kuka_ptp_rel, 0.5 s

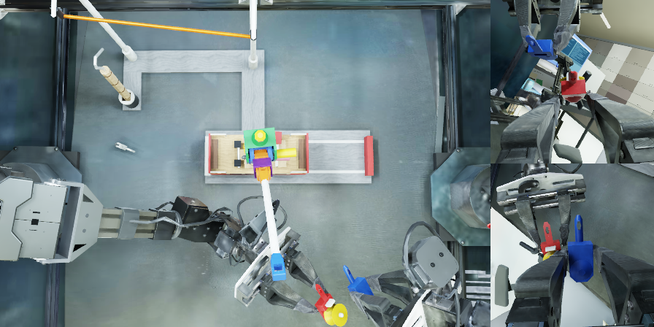R joints 43 -21 25 145 -67 -65, -140 -162 257, 15 61 -78, 50 -73 -47, 26. L joints -8 33 18 20 -79 -51, -166 -98 218, -47 -78 41, -57 62 54, 25. Camera -3 4 857, 8 2 -100, 1 -100 -2

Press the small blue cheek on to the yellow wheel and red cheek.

R: PTP_REL {A1 -1.00, A2 2.17, A3 0.70, A4 -0.92, A5 3.72, A6 -1.76}
R: GRIP(0.0)
L: GRIP(0.0)
